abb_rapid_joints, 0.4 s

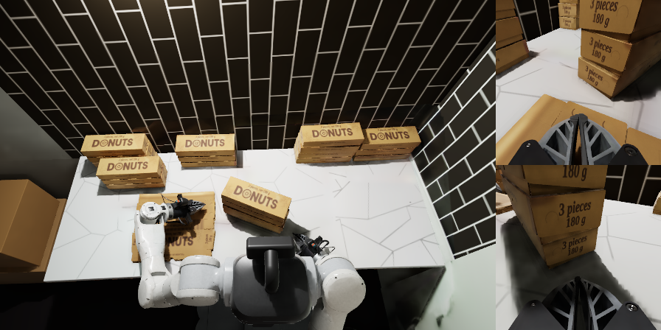R joints -138 -104 110 -125 -16 -2 54, 251 -143 31, 74 50 -44, 57 -82 1, 0. L joints 93 -50 -101 -79 -10 1 -79, 390 281 56, 37 -79 -49, -90 -43 1, 0. Camera -141 44 1348, 50 2 -87, 0 -100 -2
T_ROB_R: MoveAbsJ [-138.0,-103.7,109.9,-125.0,-15.9,-1.9,54.5], vmax, fine, tool0;
T_ROB_R: g_MoveTo 0.0;
T_ROB_L: MoveAbsJ [92.8,-50.4,-101.3,-79.5,-10.1,0.8,-78.6], vmax, fine, tool0;
T_ROB_L: g_MoveTo 0.0;

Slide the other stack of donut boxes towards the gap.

T_ROB_L: MoveAbsJ [84.5,-51.5,-91.7,-76.8,-6.2,-2.3,-79.1], vmax, fine, tool0;
